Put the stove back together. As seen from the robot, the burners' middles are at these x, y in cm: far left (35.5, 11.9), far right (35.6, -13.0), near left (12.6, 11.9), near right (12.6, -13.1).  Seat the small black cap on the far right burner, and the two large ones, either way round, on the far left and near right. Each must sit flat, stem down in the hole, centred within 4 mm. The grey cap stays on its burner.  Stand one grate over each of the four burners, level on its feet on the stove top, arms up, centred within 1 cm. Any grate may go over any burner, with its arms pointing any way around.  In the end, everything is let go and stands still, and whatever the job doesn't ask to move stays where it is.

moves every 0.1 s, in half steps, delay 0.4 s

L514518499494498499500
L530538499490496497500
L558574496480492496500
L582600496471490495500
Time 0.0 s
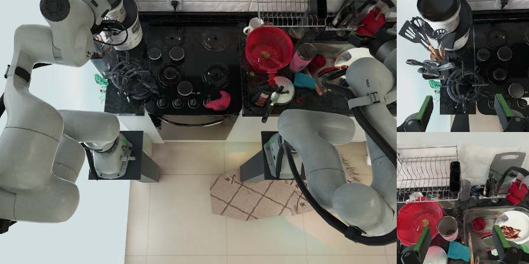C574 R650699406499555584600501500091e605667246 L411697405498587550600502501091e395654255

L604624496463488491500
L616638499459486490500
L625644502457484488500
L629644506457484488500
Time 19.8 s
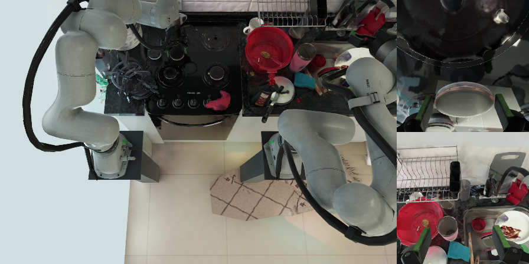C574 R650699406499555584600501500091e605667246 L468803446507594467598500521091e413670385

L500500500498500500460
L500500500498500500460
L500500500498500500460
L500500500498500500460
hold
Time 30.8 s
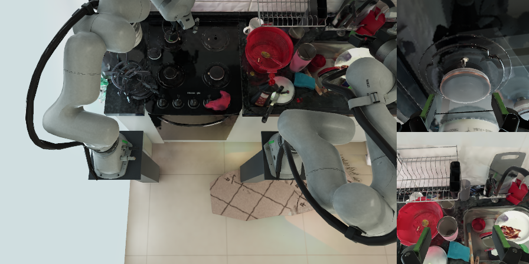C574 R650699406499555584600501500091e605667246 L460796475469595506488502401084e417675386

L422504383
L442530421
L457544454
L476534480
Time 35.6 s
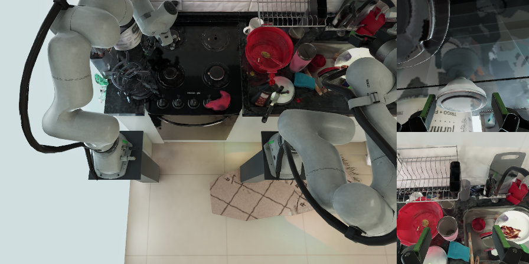C574 R650699406499555584600501500091e605667246 L426802457454589504490499401084e409662381

hold
hold
hold
hold
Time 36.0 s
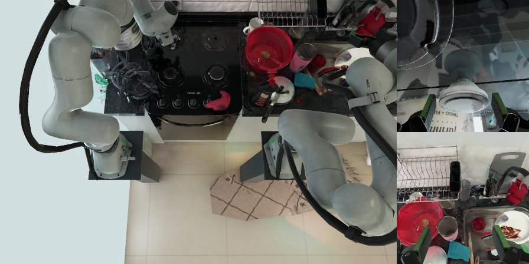C574 R650699406499555584600501500091e605667246 L427802458455589505490500401084e410662381

hold
L500500498500500500460
L500500498500500500460
L500500498500500500460
L500500498500500500460
L500500498500500500460
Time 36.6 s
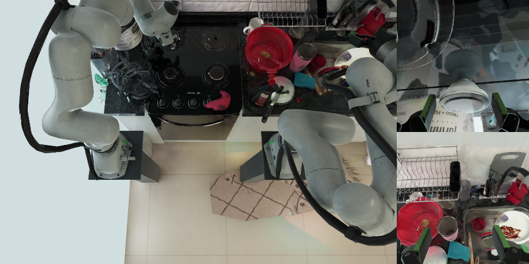C574 R650699406499555584600501500091e605667246 L427802458455589505490500401083e410662381

L500500498500500500460
L500500498500500500460
hold
hold
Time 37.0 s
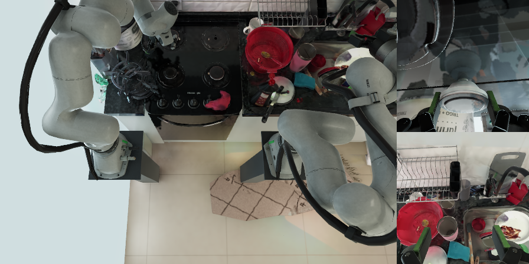C574 R650699406499555584600501500091e605667246 L427802458455589505489500401069e410662381

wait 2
L500484498
L500468498
L500440498
L500414498
L514400497498506500490
L527398491494512501490
L556422493490534501490
L578448495488552501490
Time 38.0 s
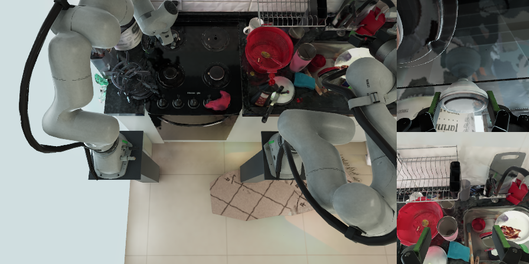C574 R650699406499555584600501500091e605667246 L428800459455589506490501401069e410661381

L600470498488568501490
L615482509490576503490
L624488518492580501490
L627492526492582501490
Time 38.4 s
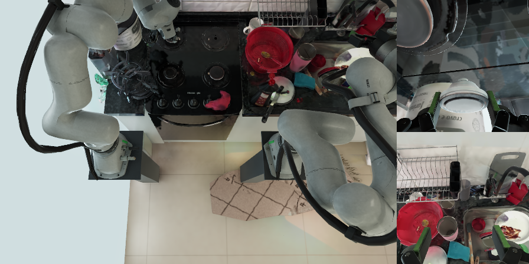C574 R650699406499555584600501500091e605667246 L434789462457590511480503402069e410656377

L630496534492582501490
L630498540492582501490
L633500544492582501490
L635502545492582501490
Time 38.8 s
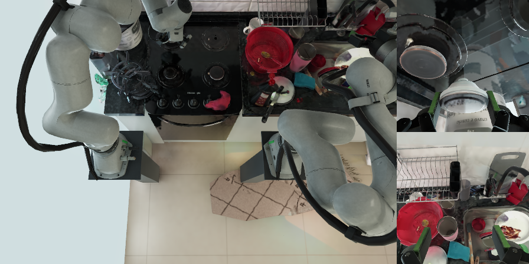C574 R650699406499555584600501500091e605667246 L451786462463590523446499416069e414656375

L637502547494580501490
L637502549494580501490
L639500549494582499490
L639500551494582499490
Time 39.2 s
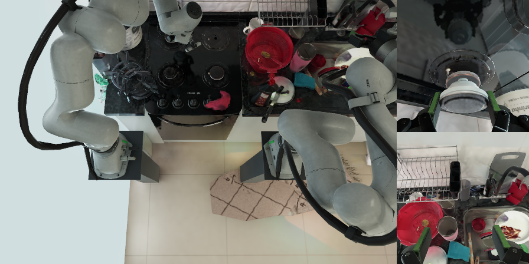C574 R650699406499555584600501500091e605667246 L471786465475591533417497445069e417659377

L639500551496582498490
L640502553496580498490
L623502550496578498490
L609504548496574496490
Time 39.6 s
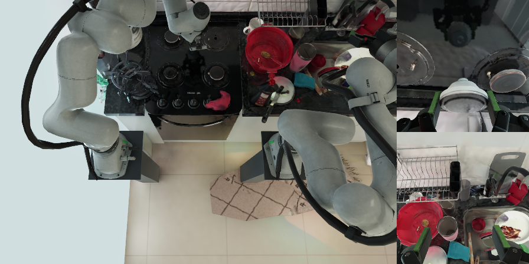C574 R650699406499555584600501500091e605667246 L491787468490592538402496483069e420666380

L589516544496554496490
L572528541496538496490
L550538535496520496490
L535544529496510496490
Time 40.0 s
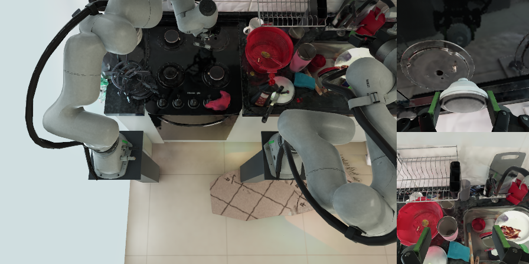C574 R650699406499555584600501500091e605667246 L511787472505593537403496524069e423675385

L524530524498504496490
L516512523
L510496523
L506488524
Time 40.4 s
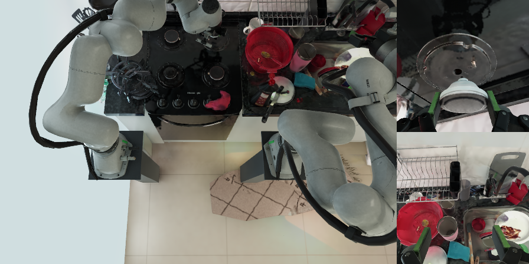C574 R650699406499555584600501500091e605667246 L520792475512593534409496542069e425685388

L504486522
L502490516
L501496508
hold
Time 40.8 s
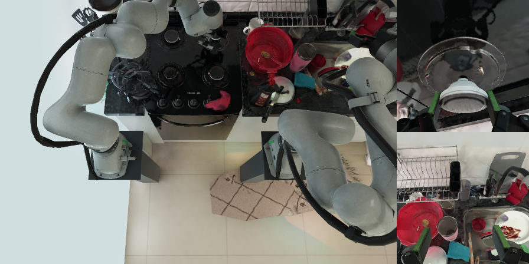C574 R650699406499555584600501500091e605667246 L522796475513593533410497543069e427690389

L500504496
L500504496
hold
hold
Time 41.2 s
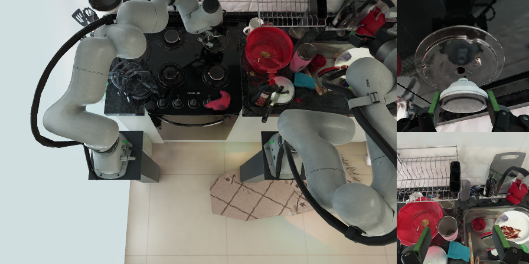C574 R650699406499555584600501500091e605667246 L522794478515593534410498544069e427690389

hold
hold
L496498498
hold
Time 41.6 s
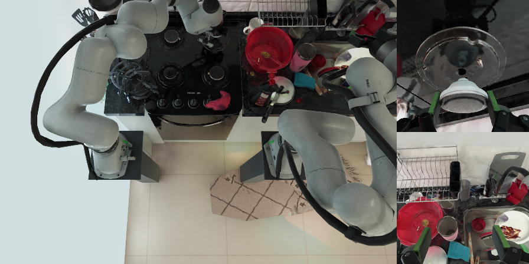C574 R650699406499555584600501500091e605667246 L523795478515593533410498544069e427691389

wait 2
L498510498
L500522496
L500528496
L502532496
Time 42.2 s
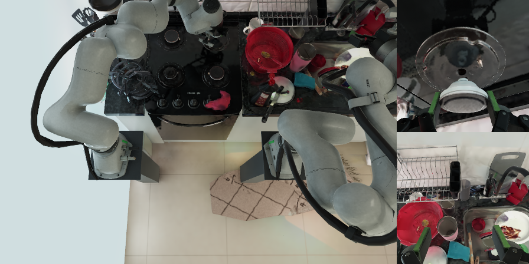C574 R650699406499555584600501500091e605667246 L522795477514593533410498544069e427691389

L502530500
L502524504
L505520508
L505518512
L507516513
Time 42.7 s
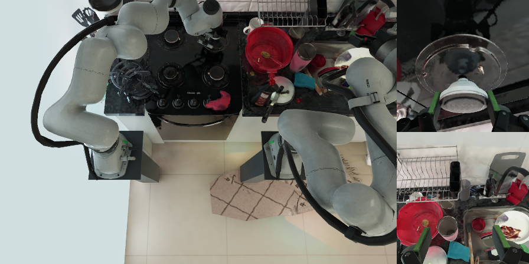C574 R650699406499555584600501500091e605667246 L522798476514594532410498544069e427692389

L508514515
L507516513
L507518513
L505520510506502499490
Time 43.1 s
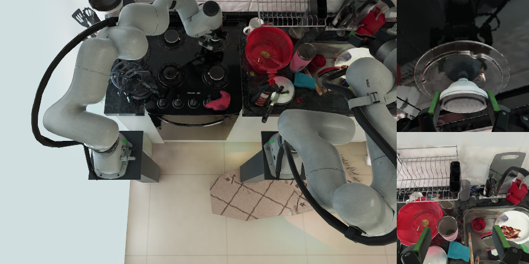C574 R650699406499555584600501500091e605667246 L522800476514594531410499543069e428694389

L505522508510502497490
L502524504512502495490
L500526502515502492490
L498526498515500491490
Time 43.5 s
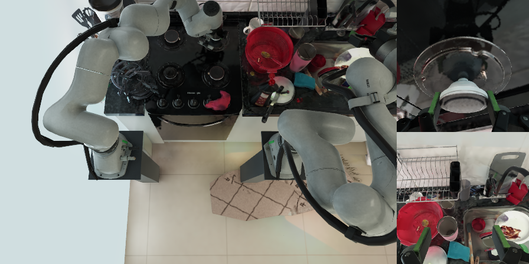C574 R650699406499555584600501500091e605667246 L523800477514594532410499543069e428695389

L495524492515500489490
L497514492511500491490
L495508492507500493490
L495508492506500495490
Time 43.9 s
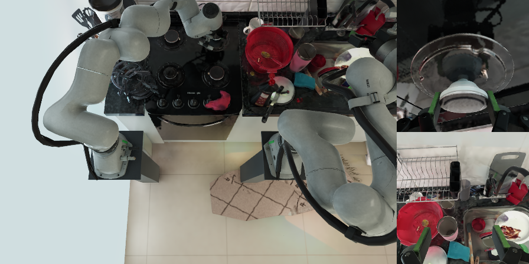C574 R650699406499555584600501500091e605667246 L523802478516592535410499544069e429696389

L495508492506500495490
L495508492506500497490
L495508492506500497490
L495508492
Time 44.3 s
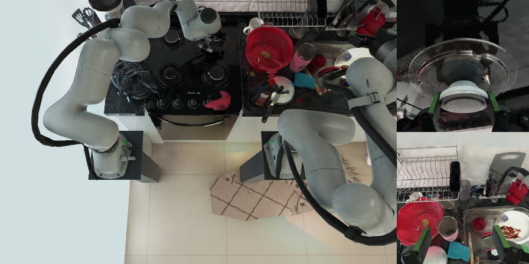C574 R650699406499555584600501500091e605667246 L523803478518591538410500544069e428696389

L495508492
L496504496502500498490
L498498500500500500490
L498498500500500500522
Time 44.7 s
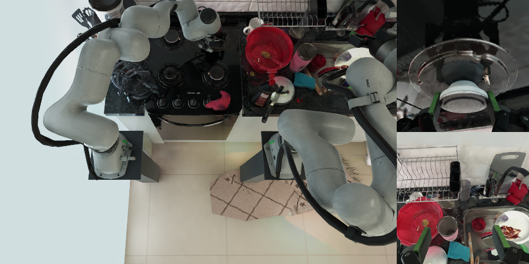C574 R650699406499555584600501500091e605667246 L523803478518590539410500543069e428696389

L498500500500500500522
L498500500500500500522
L498500500500500500515
L498500498500500500506
L498502496
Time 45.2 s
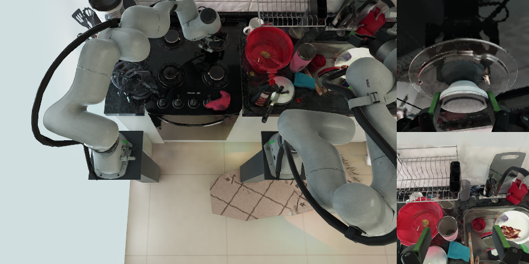C574 R650699406499555584600501500091e605667246 L523803478518590538410500543073e428695389

L498502496
L498502496
L498502496
L498502496
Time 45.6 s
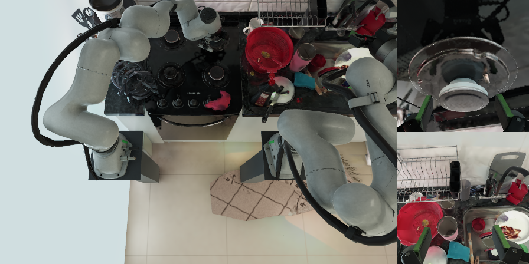C574 R650699406499555584600501500091e605667246 L523803478518590538410500543091e428695389

L498502496
hold
L497478494
L495452492
L480422478
L462402463
L434410440498478500500
L410426422496454498500
L381440395496436498500
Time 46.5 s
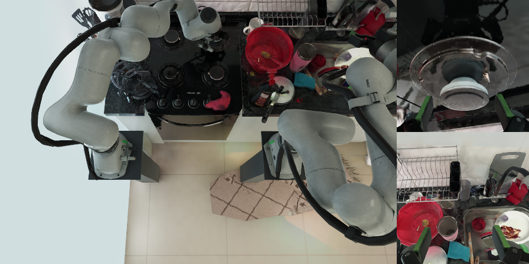C574 R650699406499555584600501500091e605667246 L524801478519590539410500543091e428693389

L360446379496428500500
L345444368498424500500
L338438365500422502500
L334436361500420502500
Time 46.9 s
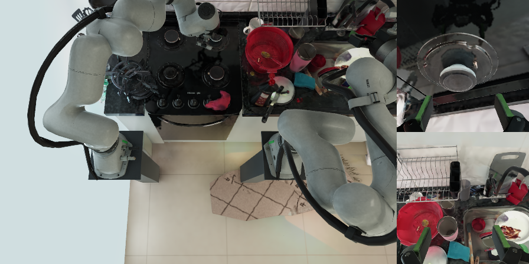C574 R650699406499555584600501500091e605667246 L517790473515591539405501532091e425679385

L336434359500420504500
L340434359500420502500
L342436358500422502500
L344436360500422500500
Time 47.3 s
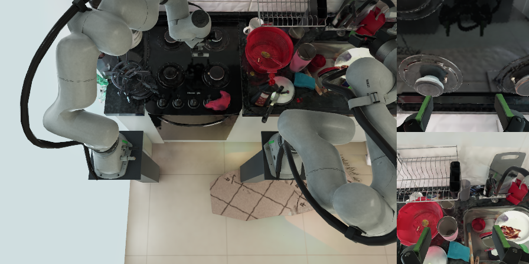C574 R650699406499555584600501500091e605667246 L498785457501592539400503495091e420660376

L346438362500422500500
L348438366500422500500
L350438366500424502500
L353438367502424502500
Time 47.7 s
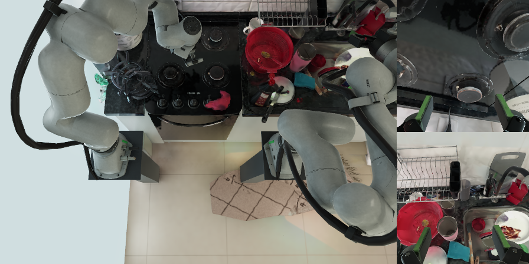C574 R650699406499555584600501500091e605667246 L476778439486593534410502456091e415644360

L355440367502426502500
L357440369502426502500
L357440371504426504500
L360440377504428504500
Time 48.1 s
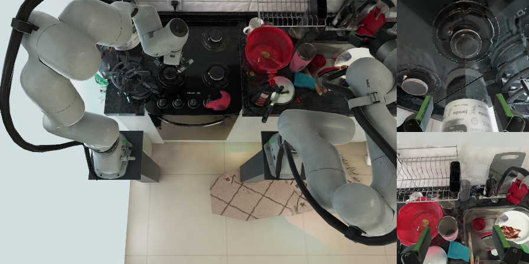C574 R650699406499555584600501500091e605667246 L455771421474594523435501424091e409633342

L364442382504430504500
L389460406506442501500
L413476430506456501500
L437502456506474503500
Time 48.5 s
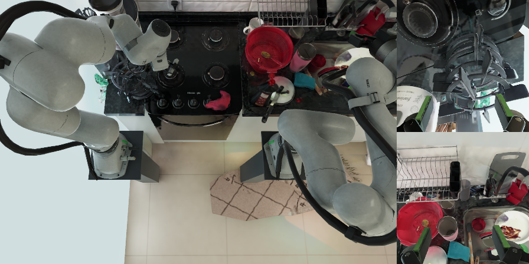C574 R650699406499555584600501500091e605667246 L434764402468594508470498405091e404628321

L453522472504486504500
L473522487502494504500
L488514499
L497504508
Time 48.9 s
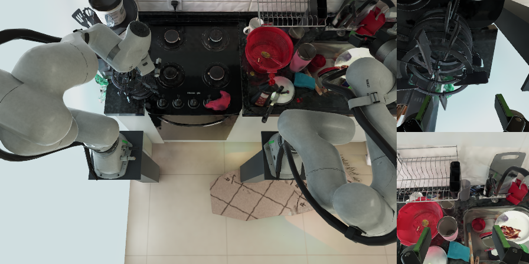C574 R650699406499555584600501500091e605667246 L418760388468595499499498400091e398628302

L501500514506502503500
L503500514506502503500
L501500514504502504500
L501500512504502504500
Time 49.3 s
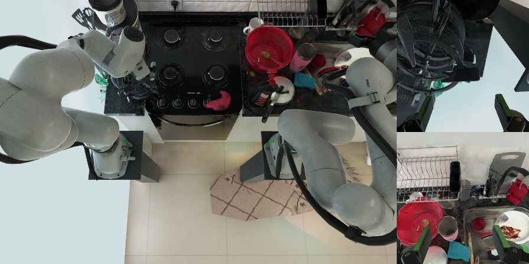C574 R650699406499555584600501500091e605667246 L413762384467594496504497400091e397629299

L499500510
L501500506
hold
hold
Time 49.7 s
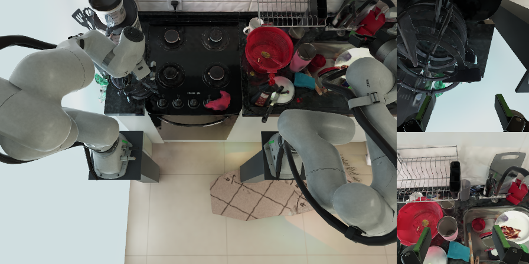C574 R650699406499555584600501500091e605667246 L413762385467594497504499400091e398629299

hold
hold
hold
hold
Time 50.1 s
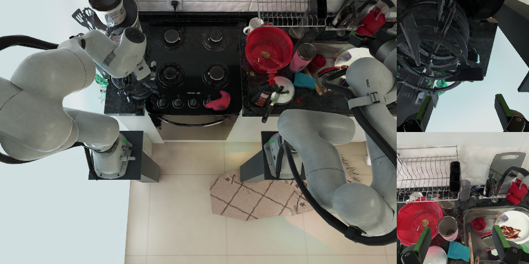C574 R650699406499555584600501500091e605667246 L413762386466594499504500400091e398629299

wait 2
L496516502
L492534501500502500500
L488548499
L485558493498504500500
L485556489
L485550489
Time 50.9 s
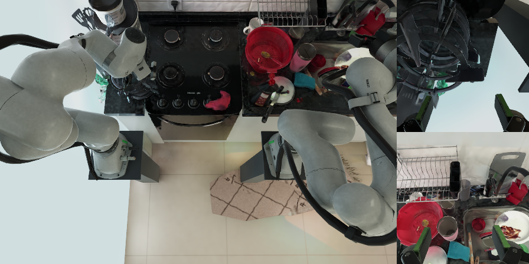C574 R650699406499555584600501500091e605667246 L413763386466594499503500400091e399628300

L487540491
L487534491
L489528491
L489526491
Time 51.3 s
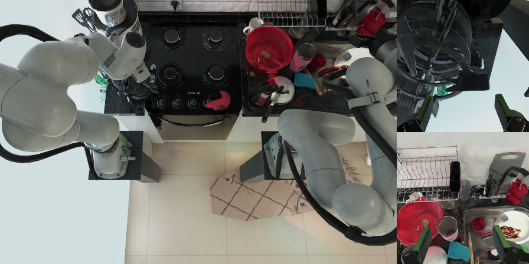C574 R650699406499555584600501500091e605667246 L411770387466594500502500400091e400627307

L491518491
L493512491
L495506490
L495502492
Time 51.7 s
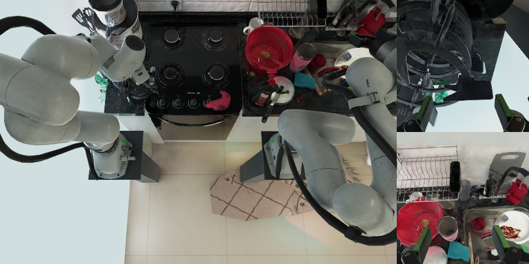C574 R650699406499555584600501500091e605667246 L410775387466594499501500400091e401627313

L495502492
L495502492
L495500494
L498498496
